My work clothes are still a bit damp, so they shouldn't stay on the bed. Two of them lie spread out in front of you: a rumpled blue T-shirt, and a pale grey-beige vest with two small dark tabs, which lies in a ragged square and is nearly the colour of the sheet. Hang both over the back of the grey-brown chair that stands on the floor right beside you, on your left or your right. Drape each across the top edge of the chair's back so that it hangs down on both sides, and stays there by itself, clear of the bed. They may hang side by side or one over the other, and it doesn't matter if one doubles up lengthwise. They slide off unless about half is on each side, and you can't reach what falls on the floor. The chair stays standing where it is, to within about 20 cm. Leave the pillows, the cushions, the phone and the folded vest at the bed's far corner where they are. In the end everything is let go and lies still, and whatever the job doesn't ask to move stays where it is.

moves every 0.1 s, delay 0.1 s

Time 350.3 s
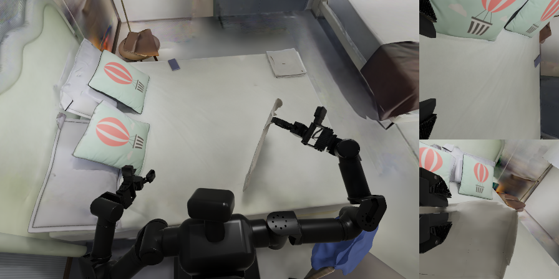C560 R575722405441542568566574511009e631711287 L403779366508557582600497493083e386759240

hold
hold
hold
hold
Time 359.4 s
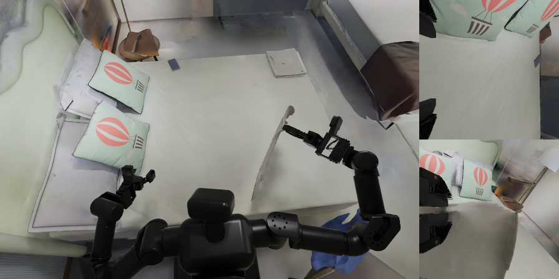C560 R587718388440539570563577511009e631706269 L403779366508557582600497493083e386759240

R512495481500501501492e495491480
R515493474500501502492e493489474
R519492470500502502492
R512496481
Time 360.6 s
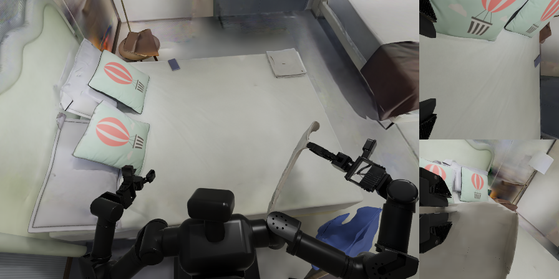C560 R606710360442535573558581507009e624699246 L403779366508557582600497493083e386759240

R514494482500503501492
R517493475499504501492
R522490471500504502492e488489484
R514493482e492490491
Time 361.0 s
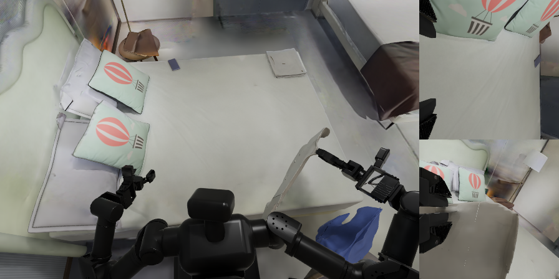C560 R613707351444534575557582505009e622698240 L403779366508557582600497493083e386759240

R514494482499504500492
R517493476498505500492
R522489472499506500492
R514493482499504500492
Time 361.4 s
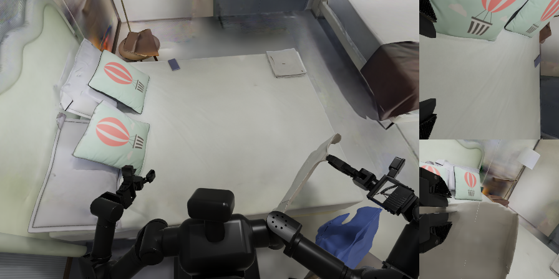C560 R620704342449536578557582500009e618694236 L403779366508557582600497493083e386759240

R514493482499505500492e489486492
R517492476498506499492e486482491
R522491472497507498492
R514494483498505499492
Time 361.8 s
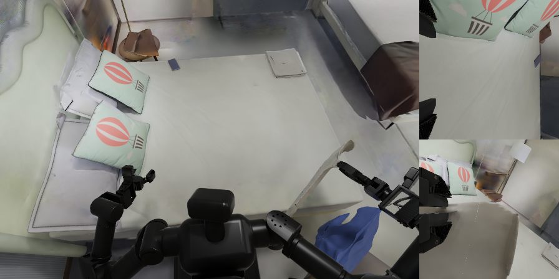C560 R628702333456539581558581493009e614690233 L403779366508557582600497493083e386759240

R515494482497505499492
R519494476496507498492
R522491472496508497492e478471496
R513494482497505498492e482475498
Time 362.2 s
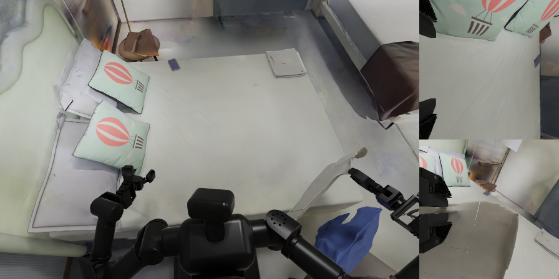C560 R636699324464543583560579484009e610685231 L403779366508557582600497493083e386759240

R512496483495505497492
R518499475494506496492
R521494470494507496492
R512496482496504498492e486481504
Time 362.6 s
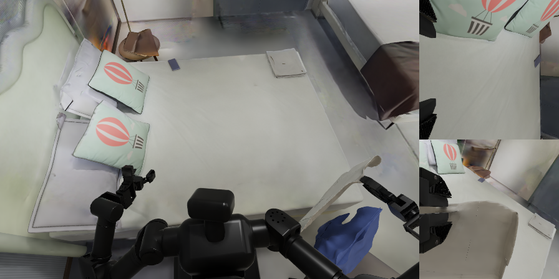C560 R643698315474551582562574474009e604677231 L403779366508557582600497493083e386759240

R511499482495504497492
R517503473492505496492
R519498470493505495492
R511497483496503497492
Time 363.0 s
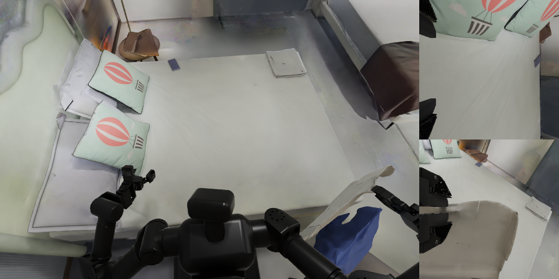C560 R650698305482560578565567464009e599671232 L403779366508557582600497493083e386759240

R510499482496503497492e487484505
R516502473493504496492e484480508
R520505466490506495492
R513504480494504498492
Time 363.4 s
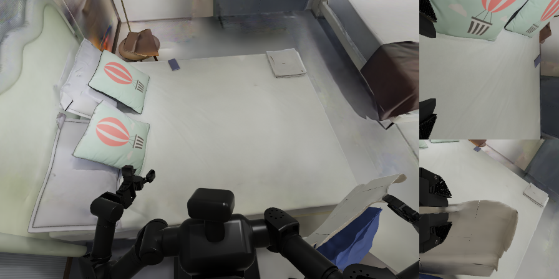C560 R656698296490567574567559456009e595666233 L403779366508557582600497493083e386759240

R513502480495504497492
R517504473493505496492e492487510
R520503467492506496492e491486511
R514503476494505498492
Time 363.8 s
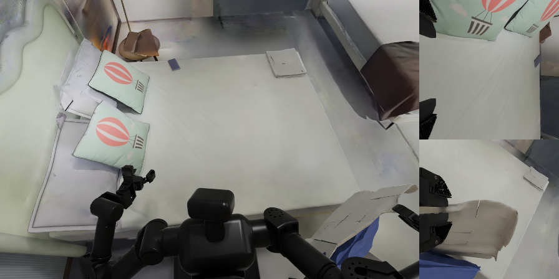C560 R664698286498573568567551447009e594663236 L403779366508557582600497493083e386759240

R514504478495505498492
R518504473493506497492
R521505468492508497492
R513503480495505498492
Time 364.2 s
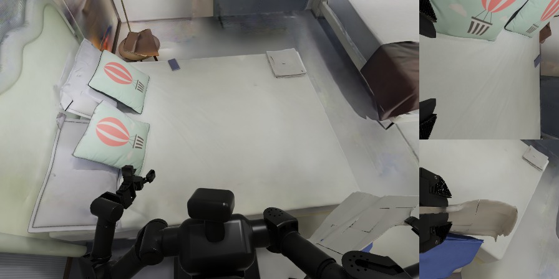C560 R670700277506578562565544438009e594662238 L403779366508557582600497493083e386759240

R513505480495506499492e503496509
R518508474493508500492e507496513
R522510466491509500492
R514507478494506500492
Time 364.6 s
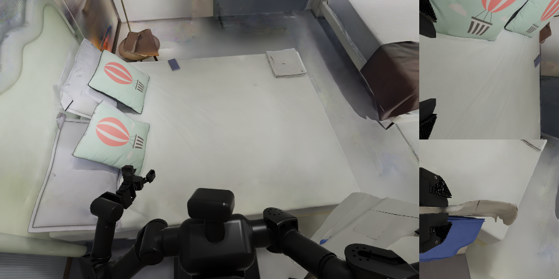C560 R677702268512583554560537429009e596661242 L403779366508557582600497493083e386759240

R513509480495506500493
R517514475494507501493
R520519470492508502493
R512512480495505501493
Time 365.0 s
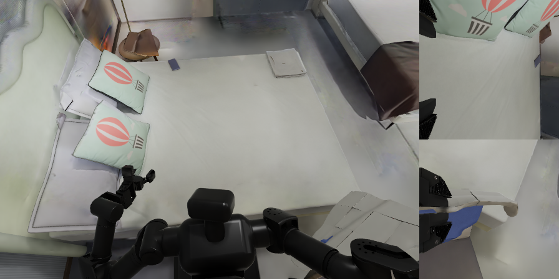C560 R684708260515587546554532422009e601664244 L403779366508557582600497493083e386759240

R511513481496505501493
R514519477495506501493
R516526474495506502493
R510516482497504502493
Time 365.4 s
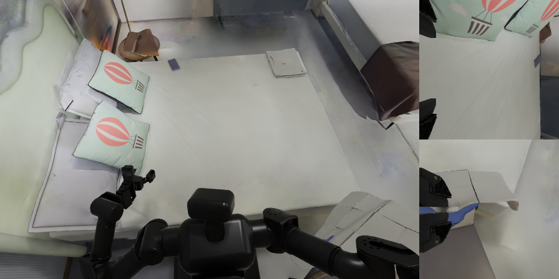C560 R690715253517590541548528417008e607668246 L403779366508557582600497493083e386759240

R508519484498503502493
R510526482499503503493
R511532480499503504493
R507520485499503502493
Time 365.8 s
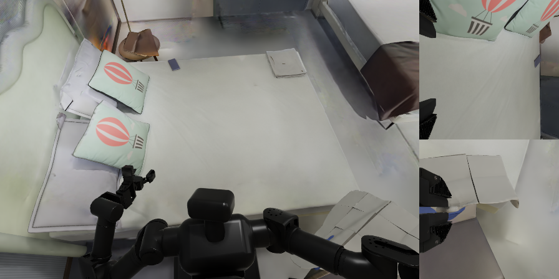C560 R694724248514591539545530416008e612674246 L403779366508557582600497493083e386759240

R504521488501502502493
R504530489503502503493
R504538490504502505493
R502523492503502503493
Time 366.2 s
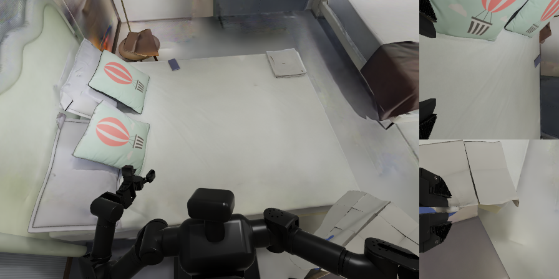C560 R696735245511590543542535416008e617682245 L403779366508557582600497493083e386759240

R500524495503502503493
R499531498505502504493
R498536500506501505493
R498524499504501503493
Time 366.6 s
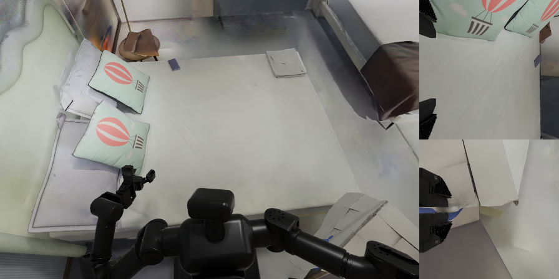C560 R696746245507587549538543419008e620689244 L403779366508557582600497493083e386759240

R497520500503501503493
R496519502503501503493
R496519503503501503493
R496515502502500503493
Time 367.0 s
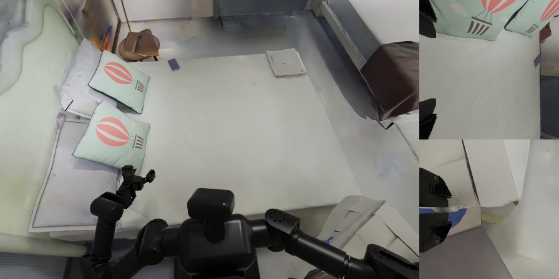C560 R695753246505584553536549420008e622694243 L403779366508557582600497493083e386759240

R497513501501500503493
R498511501501500502493
R498509499
R497509499501501501493
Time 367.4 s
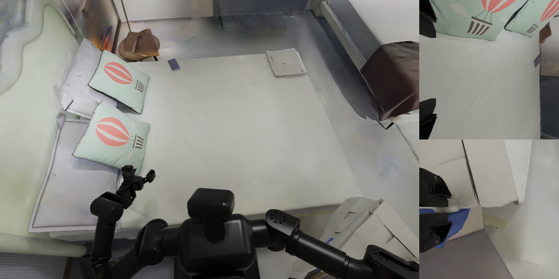C560 R694757247502583555535551422008e622697242 L403779366508557582600497493083e386759240

R497509500
R497509501501500502493e503504503
R498505500e504503505
R498504496
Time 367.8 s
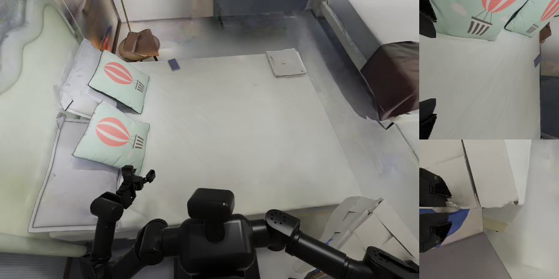C560 R693759248501582558534554423008e622697242 L403779366508557582600497493083e386759240

R499502496
R499501497
R499501497
R499501497
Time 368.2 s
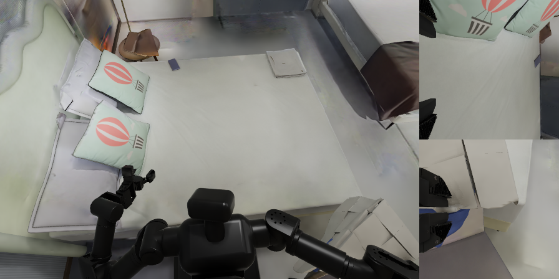C560 R693759248501582557534553423008e623698243 L403779366508557582600497493083e386759240

R499501498
hold
hold
hold
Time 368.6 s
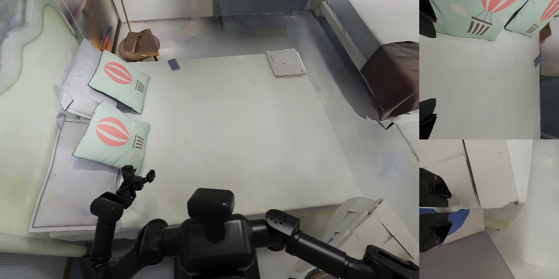C560 R693760247501582557534553422008e623699244 L403779366508557582600497493083e386759240

hold
R503505495
R506508491
R507509491
R505509493
R503509496
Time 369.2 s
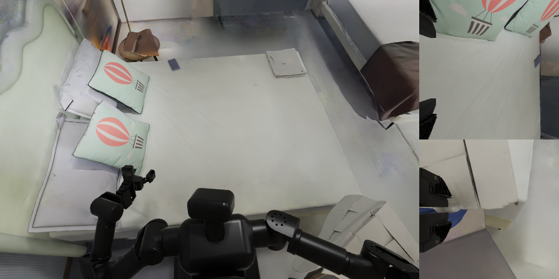C560 R695763245500582557534553422008e626705247 L403779366508557582600497493083e386759240

R501508498
R501507499
R501508499
R502508499
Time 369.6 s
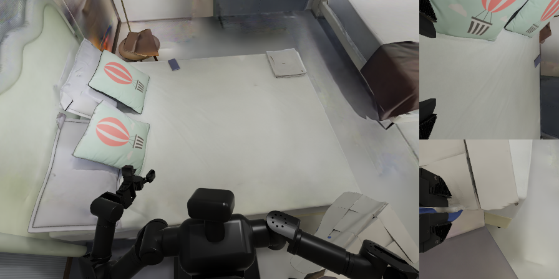C560 R695766244501582557534553422008e627708247 L403779366508557582600497493083e386759240

R501506499
R501502500
hold
hold
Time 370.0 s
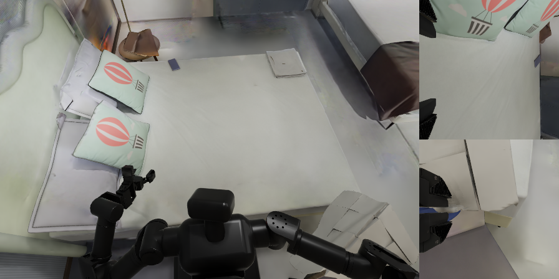C560 R695767244501582557534553422008e627710248 L403779366508557582600497493083e386759240

hold
R501500500500500500540
R501500500500500500540
R500500501501500500537
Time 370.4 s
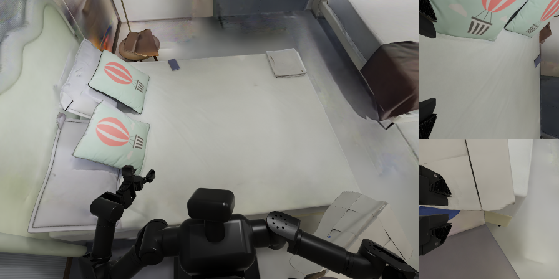C560 R695767244501583556534553422031e627710248 L403779366508557582600497493083e386759240

R500500501501500500519
R500500500500500500508
hold
hold
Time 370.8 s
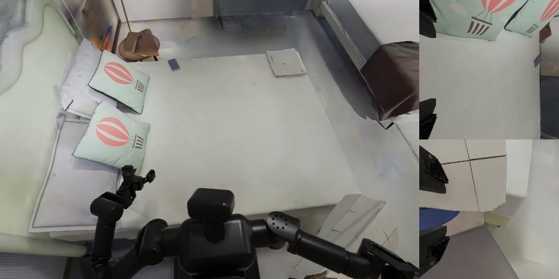C560 R695767244501582557534553422050e628711249 L403779366508557582600497493083e386759240

hold
hold
R498499496494496501500
R496497492487491501500
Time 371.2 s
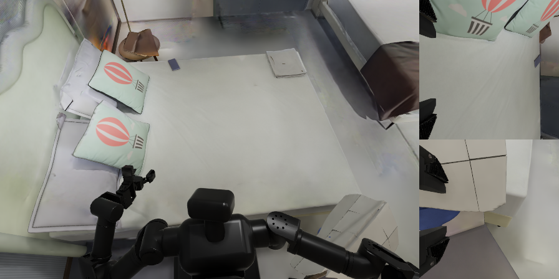C560 R695767243500584554535551421050e627708248 L403779366508557582600497493083e386759240

R496494492484489501500e493467496
R495488494484489501500
R496483496484490501500
R495477496484490501500
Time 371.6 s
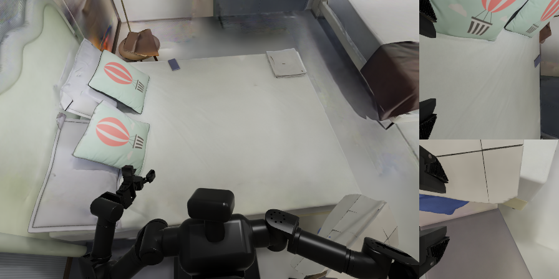C560 R694763240493594533547532418050e624696248 L403779366508557582600497493083e386759240

R492465498488492498500
R489455501494493496500
R487447504500497494500
R486448508505500494500
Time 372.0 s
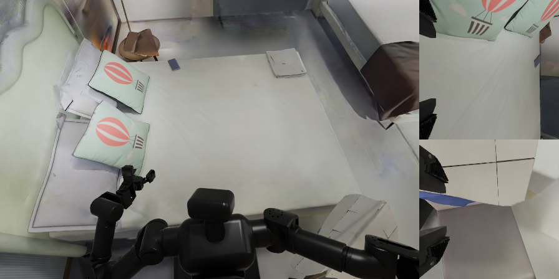C560 R690746239496597523555521419050e617680247 L403779366508557582600497493083e386759240

R485446508507504494500
R486447509507506494500
R486447510507507493500
R486446510507508493500
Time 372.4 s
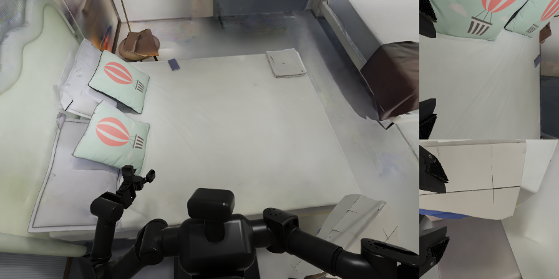C560 R684724242507594533551525418050e607669244 L403779366508557582600497493083e386759240

R492468506504504496500
R498491503
R499501502
hold
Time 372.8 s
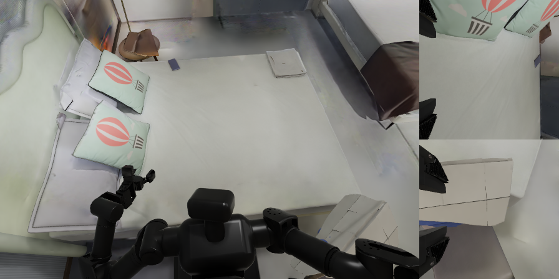C560 R682716243512593536548527417050e602664243 L403779366508557582600497493083e386759240

hold
hold
hold
hold
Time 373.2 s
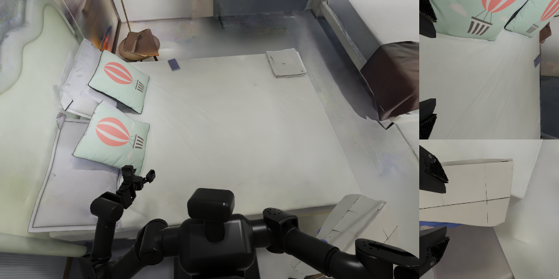C560 R682716243512592536549527417050e602664243 L403779366508557582600497493083e386759240

hold
hold
hold
hold
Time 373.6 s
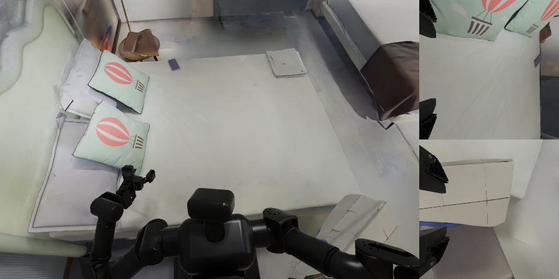C560 R682716243512592536549527417050e602664243 L403779366508557582600497493083e386759240

hold
hold
hold
hold
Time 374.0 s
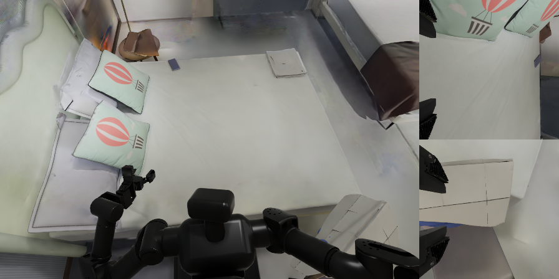C560 R682716243512592536549527417050e601664243 L403779366508557582600497493083e386759240

done
